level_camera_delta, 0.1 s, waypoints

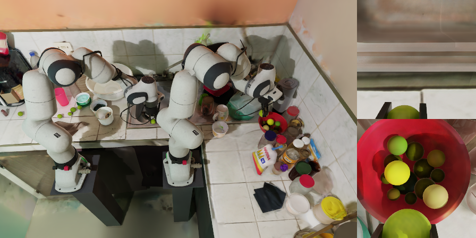R 524 1010 853, 25 97 -5, -13 -1 -99, 44. L -162 1114 866, 1 100 -1, 100 -1 4, 30. Camera 1189, 0 78 62, 100 0 0

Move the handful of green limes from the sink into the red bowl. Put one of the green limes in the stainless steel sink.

R500499499500500500460 L525504494499498502470
